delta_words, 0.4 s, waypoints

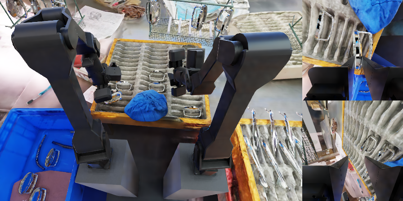R 81 522 497, -38 52 76, 12 84 -52, 32. L -184 570 407, 12 99 -5, 23 -8 -97, 11. Camera 737, 0 84 54, 100 -1 0

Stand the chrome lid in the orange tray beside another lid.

R right 1 tipaway 0 L right 32 down 1 away 36 tipaway 13 cw 16 tipleft 7 close 7
